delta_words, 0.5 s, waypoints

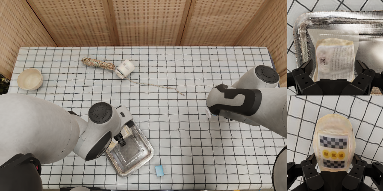R 359 806 259, 0 100 0, 31 0 -95, 68. L -124 849 155, 0 100 0, 59 0 -81, 85. Camera 874, 0 93 37, 100 0 0

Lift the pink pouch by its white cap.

R left 61 up 1 near 21 tipnear 1 ccw 2 tipleft 1 close 39 L left 37 up 54 away 12 ccw 2 open 1
